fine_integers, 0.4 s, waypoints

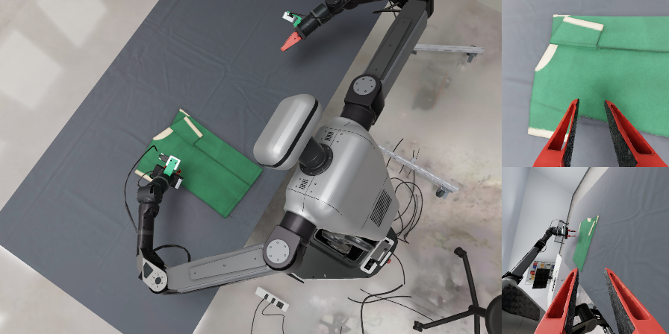R 320 -391 219, 40 84 -38, 24 -49 -84, 36. L 473 184 68, 15 -52 -84, -99 -4 -14, 36. Camera 104 248 1363, 9 -17 -98, -87 -49 0
31989,-39081,21885,-20023,47,-5774,3600,47291,18410,6848,19648,-19565,7102,3571

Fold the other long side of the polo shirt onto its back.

31995,-39068,21887,-20033,58,-5781,3593,49716,21213,6960,14059,-27377,5707,3642
